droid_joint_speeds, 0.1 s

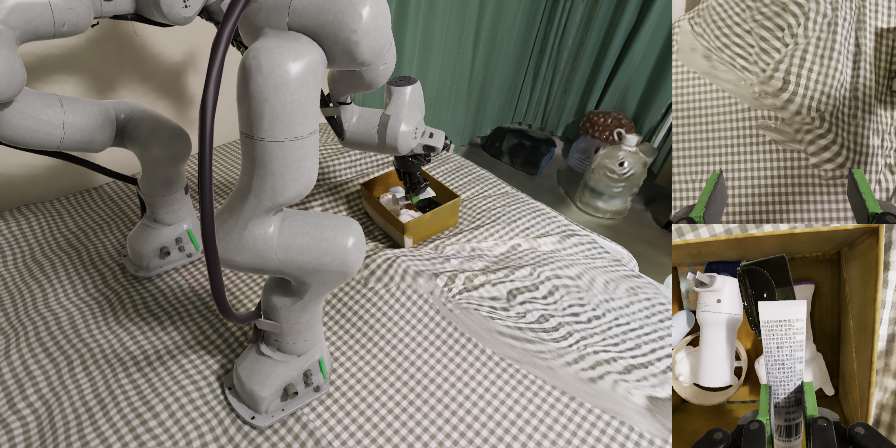R joints 40 8 -24 -141 -7 159 39, 520 -125 126, 23 -3 -97, -28 -96 -3, 23. L joints 4 -63 5 -160 2 127 11, 355 310 414, 51 1 -86, -4 -100 -4, 87. Camera -293 -703 808, 53 58 -63, 74 -68 -1

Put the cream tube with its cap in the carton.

[-0.05, 0.15, 0.05, 0.03, 0.03, 0.14, -0.07, 1.00, 0.00, 0.00, 0.00, 0.00, 0.00, 0.00, 0.00, 0.00]
